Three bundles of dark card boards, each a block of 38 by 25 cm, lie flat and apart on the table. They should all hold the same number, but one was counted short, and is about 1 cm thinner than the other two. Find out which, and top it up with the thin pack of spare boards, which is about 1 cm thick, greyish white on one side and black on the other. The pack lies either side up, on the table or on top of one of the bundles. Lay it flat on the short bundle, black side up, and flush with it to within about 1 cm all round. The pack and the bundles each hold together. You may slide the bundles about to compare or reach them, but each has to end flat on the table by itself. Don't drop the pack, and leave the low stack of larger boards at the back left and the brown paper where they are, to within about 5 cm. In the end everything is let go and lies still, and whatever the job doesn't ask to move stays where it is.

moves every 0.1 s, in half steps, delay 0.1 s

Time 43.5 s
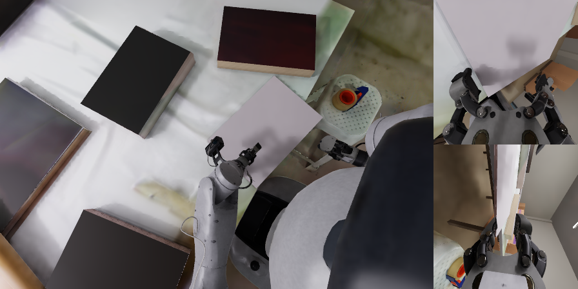C577 R589706297414523545479403510038e642623228 L526708287540581543561441553121e494663180

L493498499
L493498499
L496500500
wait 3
L496488502501502502500
L494474506502504504500
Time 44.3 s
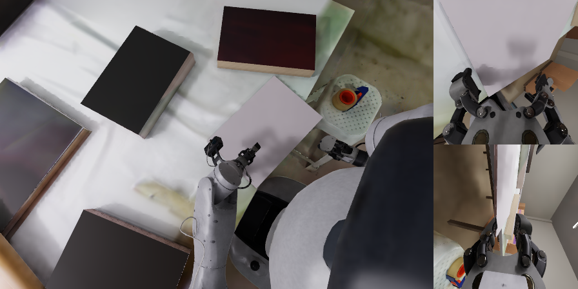C577 R589706297414523545479403510038e642623228 L525707287540581543561441553121e494662180

L479468520508516514500
L465470533513528525500
L453486544516536533500
L447500549515540535500
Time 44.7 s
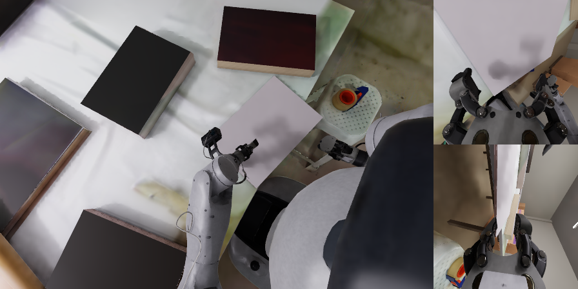C577 R589706297414523545479403510038e642623228 L520702292536582544575446539121e488658185

L444508551513540536500
L444510551514540538500e483464553
L441514550511542537500e490466553
L443514550508542536500
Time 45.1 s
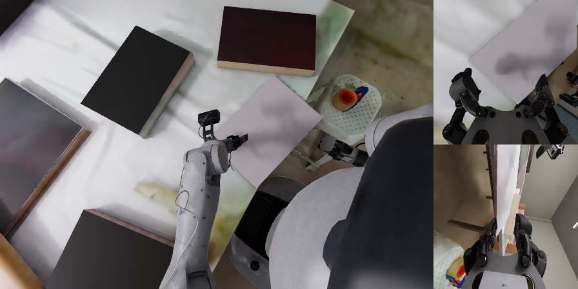C577 R589706297414523545479403510038e642623228 L508703304526586543595470503121e483649197

L440512549508540536500
L440510549510542535500
L441508546509542538500
L443508545509542538500
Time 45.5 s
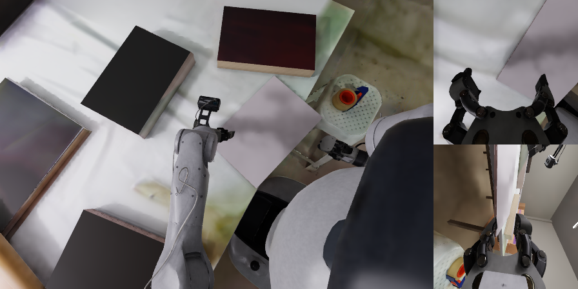C577 R589706297414523545479403510038e642623228 L496705314516589543596497471121e482640207

L447506545508544536500
L443504542508542536500
L450514538508538535500
L456528533506534531500
